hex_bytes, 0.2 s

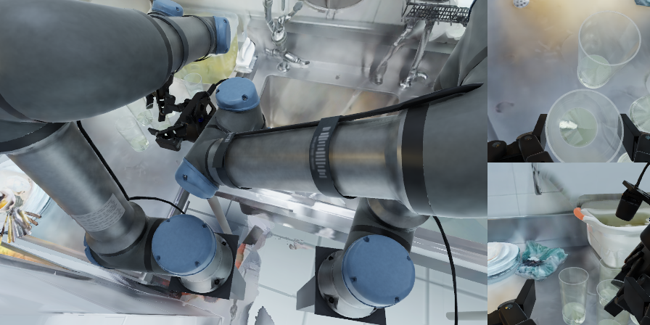R -259 535 451, -89 15 42, 43 0 90, 82. L -329 643 564, -37 87 -33, -67 -1 75, 67. Camera 764, -6 86 50, 100 7 0

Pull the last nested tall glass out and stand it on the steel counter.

8008008008008008000F87E880282C8008008009FB
